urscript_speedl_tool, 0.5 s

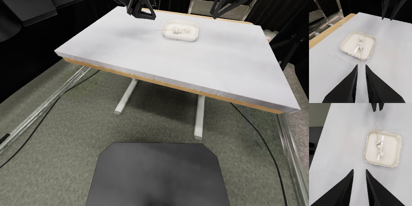R 196 122 410, -48 88 2, 6 0 100, 29. L -7 153 479, 82 56 13, 16 -1 -99, 19. Base. Camera 226, 1 86 51, 100 -1 0

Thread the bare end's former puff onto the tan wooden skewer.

halt
